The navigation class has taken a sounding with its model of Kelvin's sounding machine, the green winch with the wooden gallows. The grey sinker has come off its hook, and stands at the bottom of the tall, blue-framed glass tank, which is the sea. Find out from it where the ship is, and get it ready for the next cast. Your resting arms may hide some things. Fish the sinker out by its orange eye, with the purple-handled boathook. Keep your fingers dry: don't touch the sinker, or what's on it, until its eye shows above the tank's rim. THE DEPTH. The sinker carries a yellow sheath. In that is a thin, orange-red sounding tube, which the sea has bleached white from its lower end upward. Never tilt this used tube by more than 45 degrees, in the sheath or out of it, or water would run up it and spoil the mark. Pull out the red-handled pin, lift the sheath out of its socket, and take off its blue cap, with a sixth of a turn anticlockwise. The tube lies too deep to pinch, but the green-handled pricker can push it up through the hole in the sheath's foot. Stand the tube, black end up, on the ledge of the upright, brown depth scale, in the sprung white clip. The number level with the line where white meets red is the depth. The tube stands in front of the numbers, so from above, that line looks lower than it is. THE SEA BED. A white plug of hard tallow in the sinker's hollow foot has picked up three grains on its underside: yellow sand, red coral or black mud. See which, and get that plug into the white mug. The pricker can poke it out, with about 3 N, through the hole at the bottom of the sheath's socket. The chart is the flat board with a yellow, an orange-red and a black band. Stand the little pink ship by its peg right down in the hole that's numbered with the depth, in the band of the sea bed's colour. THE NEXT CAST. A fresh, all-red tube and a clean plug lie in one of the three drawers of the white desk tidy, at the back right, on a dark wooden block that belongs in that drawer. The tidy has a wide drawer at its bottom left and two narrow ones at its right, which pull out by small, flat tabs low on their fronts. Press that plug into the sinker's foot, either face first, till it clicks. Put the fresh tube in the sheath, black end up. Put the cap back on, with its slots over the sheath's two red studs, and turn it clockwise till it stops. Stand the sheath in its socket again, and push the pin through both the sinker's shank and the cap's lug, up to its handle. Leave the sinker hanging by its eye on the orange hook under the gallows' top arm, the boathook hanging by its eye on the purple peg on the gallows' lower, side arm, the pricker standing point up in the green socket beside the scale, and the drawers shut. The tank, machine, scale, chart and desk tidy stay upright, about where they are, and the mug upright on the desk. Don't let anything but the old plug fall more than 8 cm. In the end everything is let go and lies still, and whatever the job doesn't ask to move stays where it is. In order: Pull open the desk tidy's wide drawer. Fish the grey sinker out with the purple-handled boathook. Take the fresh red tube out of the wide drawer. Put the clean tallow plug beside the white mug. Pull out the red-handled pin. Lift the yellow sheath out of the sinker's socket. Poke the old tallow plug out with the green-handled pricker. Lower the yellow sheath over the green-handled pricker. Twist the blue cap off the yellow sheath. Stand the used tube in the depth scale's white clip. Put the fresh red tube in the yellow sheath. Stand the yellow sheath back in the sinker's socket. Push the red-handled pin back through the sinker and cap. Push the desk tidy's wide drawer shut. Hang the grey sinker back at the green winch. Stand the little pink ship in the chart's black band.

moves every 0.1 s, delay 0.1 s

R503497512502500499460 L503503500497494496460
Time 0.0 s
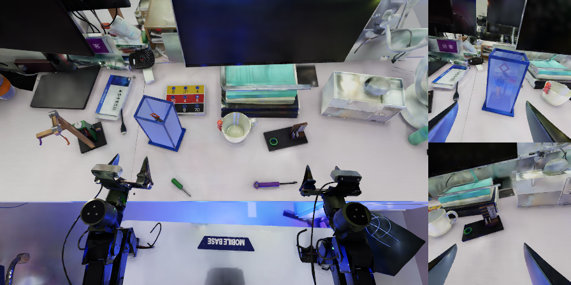C567 R572688310496525597599516500087 L432672314516509598598485486087

R507493523505501498460 L505507499493487492460
R516499542504503496460 L525511497487484484460
R522506556502504495478 L543512495483483477480
R527513563499505494490 L556515492481484473492
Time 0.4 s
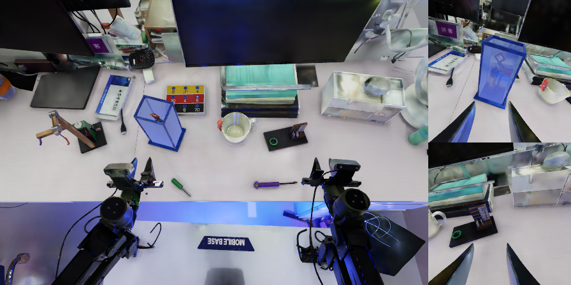C567 R577694320500531595599514496038 L442677313510523597597474496038

R529511566499505493500 L560518491479483470500
R530518565497505493500 L563522490477483468500
R530523562495505494500 L562522490476482468500
R526520554495505494500 L562521490476482468500
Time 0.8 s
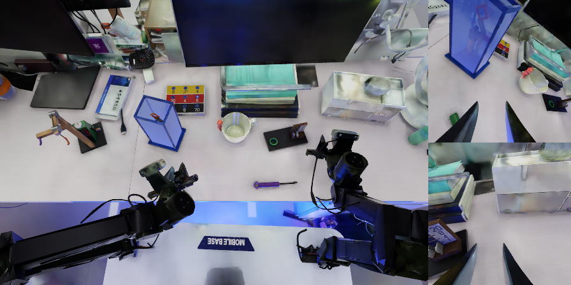C567 R590705346509540591599506488032 L469685309505552585579446528034

R523517548495505495500 L564522489475482469500
R517512533496503496500 L564521488475483471500
R512509521497502497500 L565521488475483472500
R506504510 L564520490475483472500
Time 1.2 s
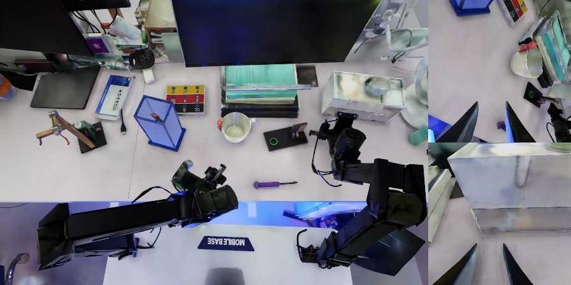C567 R596710361515544588599501484032 L495693305513574566548437561034

R503501503 L563519491475484473500
R502499501 L564518491476484473500
R502499500 L565517491476484473500
R502499500 L558515492478486475500
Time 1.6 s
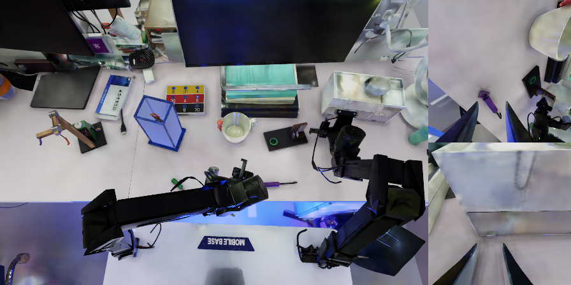C567 R597711361515545588599500483032 L519701301528585544515451586034

R502499500 L550512493481488478500
L534508496486490485500
L523505497491492490500
L511501499495496495500
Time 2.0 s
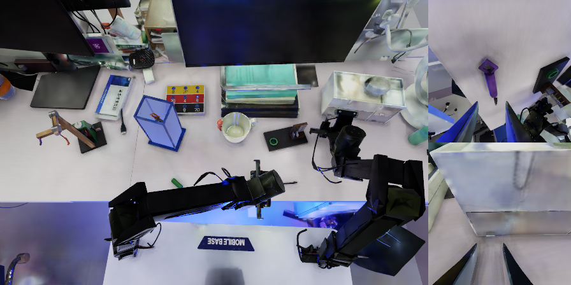C567 R597711361515545588599500483032 L533706299540586533496466594034

L505499500498498498500
L502498499
hold
hold
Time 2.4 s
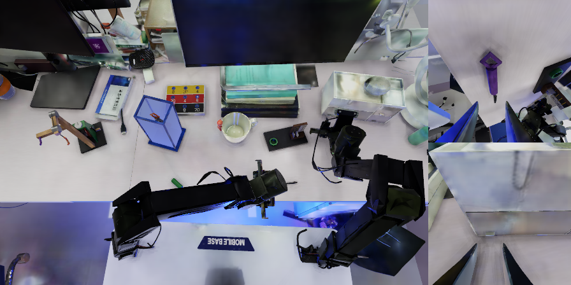C567 R597711361515545588599499483032 L535706299542585531493469595034

hold
R499502507501497500500 L503507503
R498505513501494501500 L507514506500501500500
R497509515500493501500 L509518507
R498509515500493500500 L511517508
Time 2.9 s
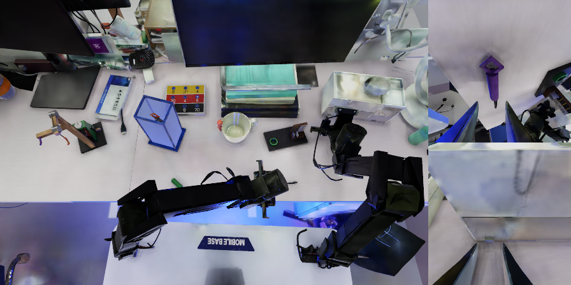C567 R598712365512544589599500487032 L536711300541586531493470595034

R498505509500496500467 L510514506
R498502503500498500467 L508512505
R498501501500499500482 L506506503500501500465
R499501501500499500486 L504501501500501500465
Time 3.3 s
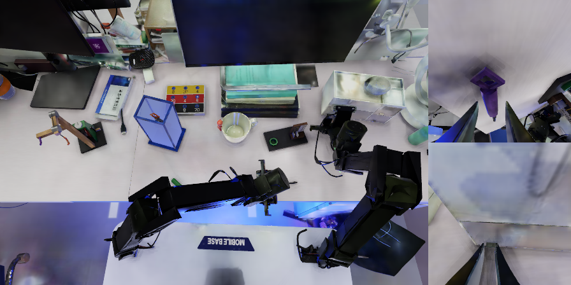C567 R597714367508545589600500491014 L539716302541586531493469595019

R499501501500499500486 L501500500500501500480
R500501501500500500486 L500500499500501500485
L500500499500501500486
L500500500500501500486
hold
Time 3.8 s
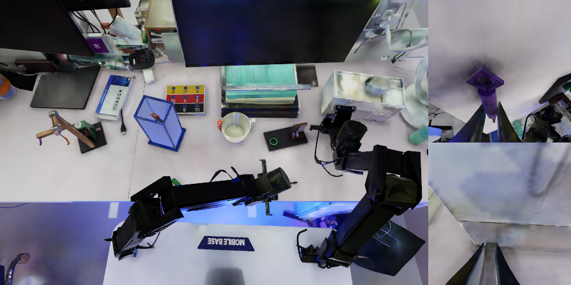C567 R597714367508545589600500491014 L539716302541586531493469595014

hold
R498500491
R497499482501499500490
R495500473
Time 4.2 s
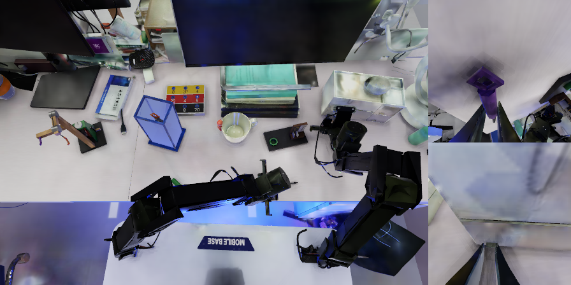C567 R597714365509544589600500491014 L540716302541586530494469595014

R495500472
R496500480
R497500483
R497500483
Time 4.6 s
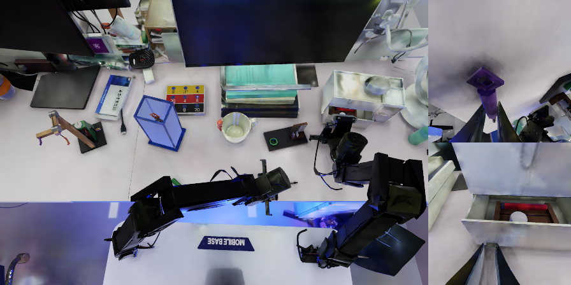C567 R595714357508544590600500491014 L540716302541586530494469595014

R497500483
R497500486
R498500491
R498500492
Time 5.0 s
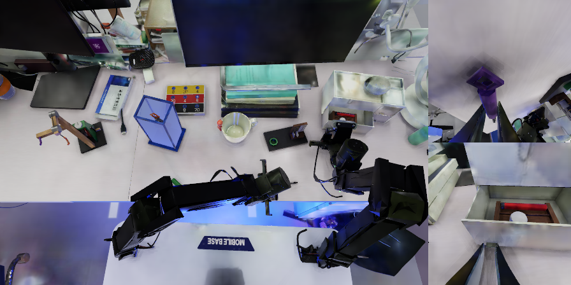C567 R595714352508544590600500491014 L540716302541586530494469595014

R498500491
R498501490
R498501491
R498501490
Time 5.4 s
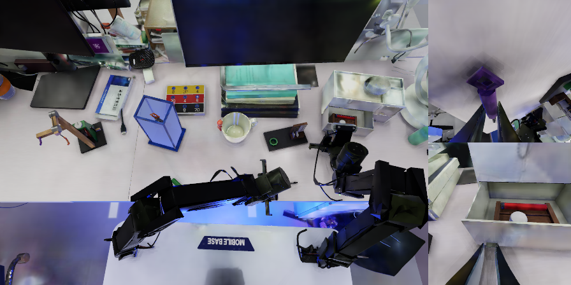C567 R594714350508543590600500491014 L540716302541586530494469595014

R498501493
R499501496
R499501497
R499501497
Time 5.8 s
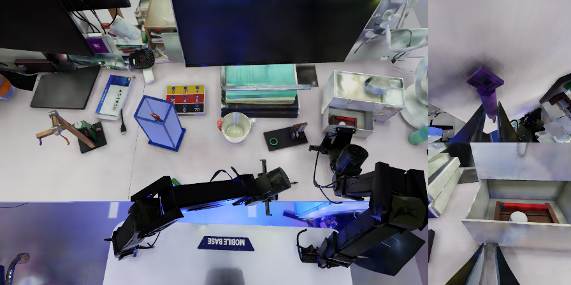C567 R594714348508543590600500491014 L540716302541586530494469595014

R499501497
R499501497
R499501498
hold
hold
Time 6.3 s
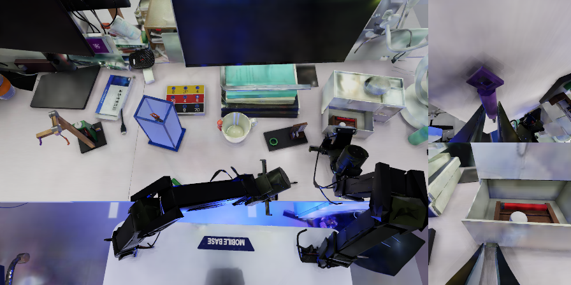C567 R594714348508543590600500491014 L540716302541586530494469595014

hold
R499501498499500500516 L497489500501501500490
R499501496499500500516 L495478501501502501490
R499500497499500500513 L479462508508509503490
R500498500 L465453515514516504490
R499494494498502503508 L453450520521521506490
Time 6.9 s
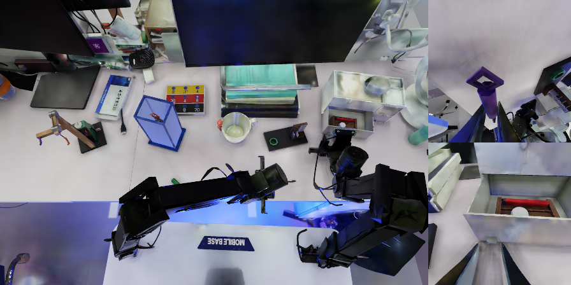C567 R593714346508545589600499492029 L532704305543584533503462592014

R498490486496504505508 L449453522524522508490
R497490482491512518540 L447454522527522510490
R498494480487521530539 L447454522528522512490
R502493482486529539525 L447455523528521514490
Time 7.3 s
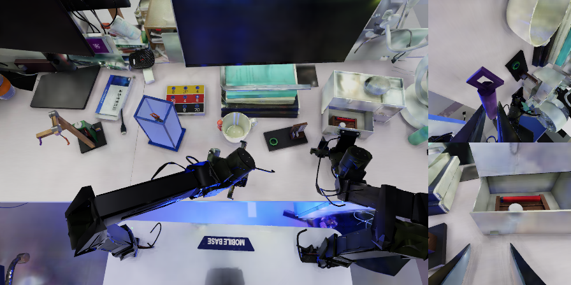C567 R592710341508551586598511484059 L515688312546577544527441576014

R506490484486533541507 L446457523528520517490
R509485491487536540500 L445459522529519519490
R510484496488537539500 L445459521529519521490
R512484501488539537500 L445460522529517523490
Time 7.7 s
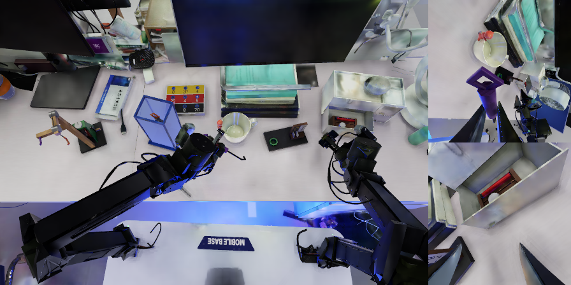C567 R593704338509569572563552443075 L491668323545565561556426537014

R513484504488541535500 L446460522529516525490
R513486507488542533500 L446461521528515528490
R513489507488544531500 L446461522527514530490
R514490509488545529500 L445459523527513533490
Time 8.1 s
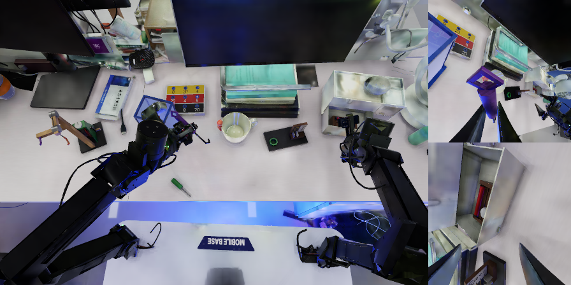C567 R597698341509580559512558420075 L472655331539555574578438506014

R514491511488546528500 L444458524528512534490
R514494512488548526500 L449463522526509534490
R513496512487548524500 L454466521524507533490
R510500513487549521500 L467475517519504526490
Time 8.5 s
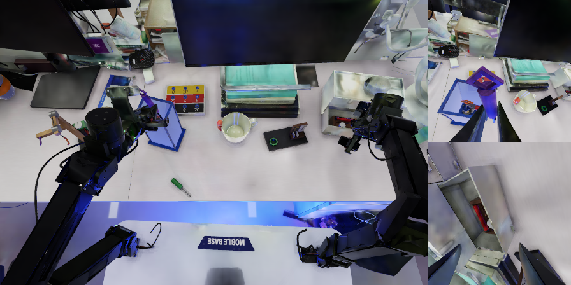C567 R601694348507591541443537427075 L449641341526542587596481480014

R508503514486549518500 L476483513516503520490
R506508513486551516500 L488504508510502512490
R506510512486552514500 L494522506506501506490
R505510510488548512500 L499531505504501502490
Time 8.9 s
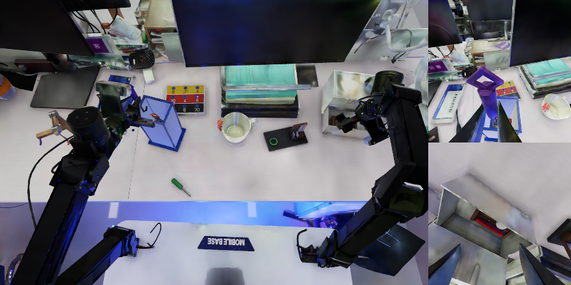C567 R605696356504597523405511471075 L442644344521536591597501477015

R504509509489544509500 L500530504504501500490
R503506507492533506500 L502525503503501499490
R503505505495525505500 L502522503
R502502501497514502500 L501509503
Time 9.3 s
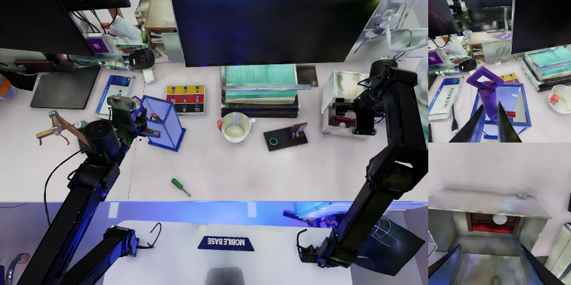C567 R606699360502599513400501509075 L442657344521536591597502477015

R501500499498507501500 L501499503
R500499497499503500500 L501492503
R500499498 L502494502
R500499498 L502495502
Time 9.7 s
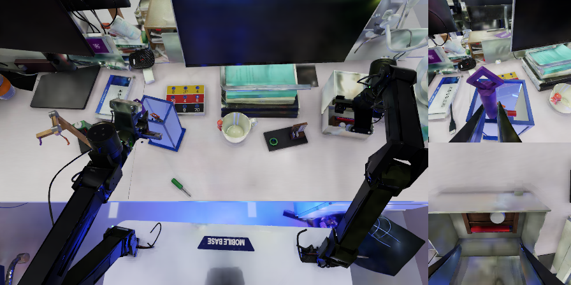C567 R606700361501599512401499516075 L442659344521535591597502477015

R501497499 L501495502
R501498499 L501496502
R500498499 L501498501
hold
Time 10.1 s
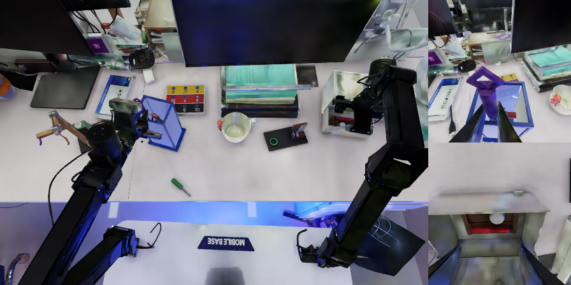C567 R606700361501599512402499518075 L442658344521534592597501477015

hold
hold
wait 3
R499506500 L502501500
R498511500 L504502500
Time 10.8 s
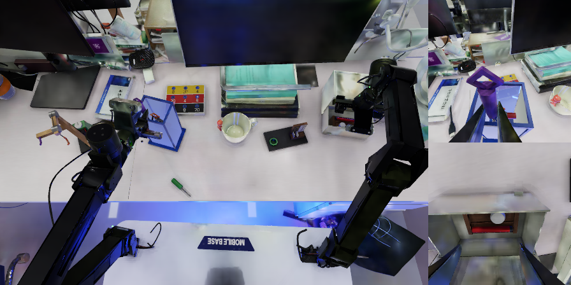C567 R606700360501599511402499518075 L442658344522533592597501477015

R499515501 L502502500
R499515503 L499503500
R499515503 L499502503
R499514502500499500500 L500502506
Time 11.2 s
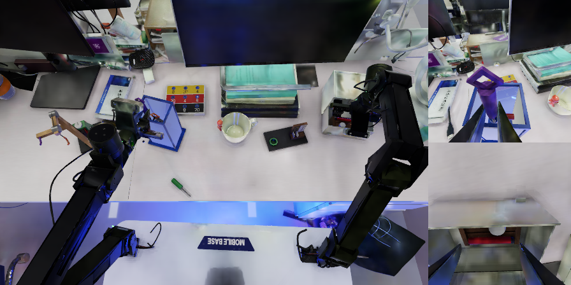C567 R606705360501599511402499518075 L443658344523533592597502476015

R500508501500499500479 L501500508
R501505502500500500479 L501497508
R500504501500500500488 L501498508
R500504501500500500490 L501499507
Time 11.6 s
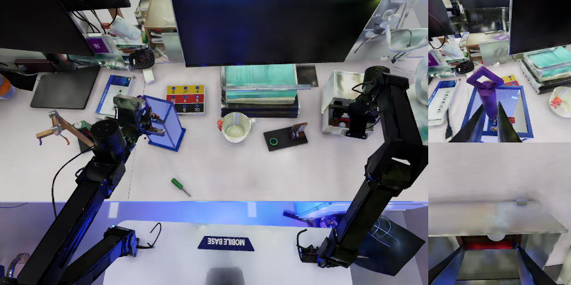C567 R606706360501599511402499518065 L444658347522534591597502476015

R500504501500499500490 L501499505
R500504501500499500490 L500498502
R500504500 L499494500499499500490
R500504499 L499491499
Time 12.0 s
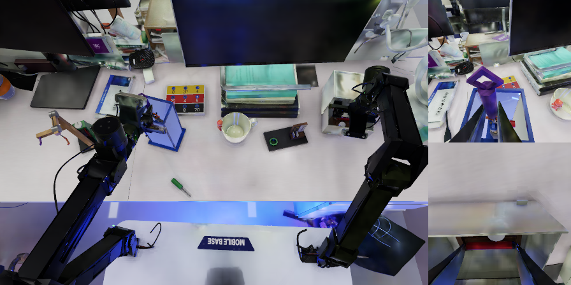C567 R606706360502599512402499518065 L444658348522534591597502476015

R500504498 L498491498
R500504498 L498493497
R499503498 L498484497498499499490
R499503498 L498478497
